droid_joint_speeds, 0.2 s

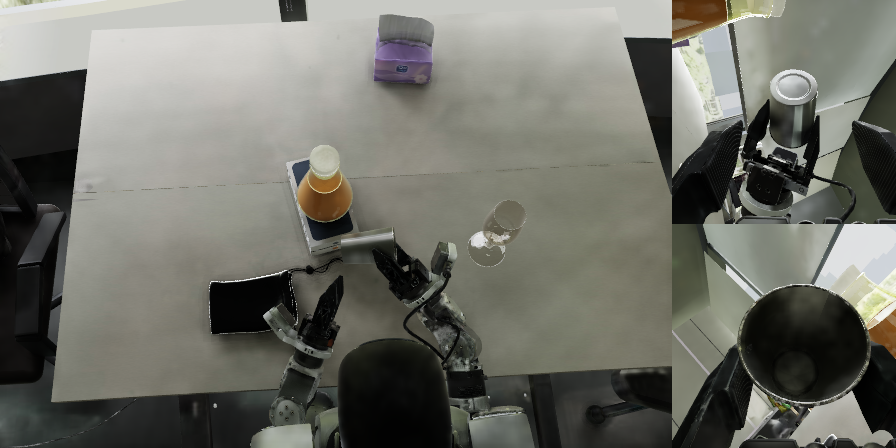R joints -13 2 0 -13 60 26 36, 297 -14 189, 62 61 50, 70 -13 -70, 57. L joints 13 1 -5 -27 -85 24 -26, 247 57 159, 81 -41 43, -41 14 90, 74. Camera -3 59 1077, 36 -1 -93, -6 -100 -1

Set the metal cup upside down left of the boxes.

[-0.01, -0.03, -0.02, -0.02, 0.05, 0.06, -0.03, 0.80, 0.00, -0.01, -0.01, 0.00, 0.01, -0.01, 0.00, 0.08]
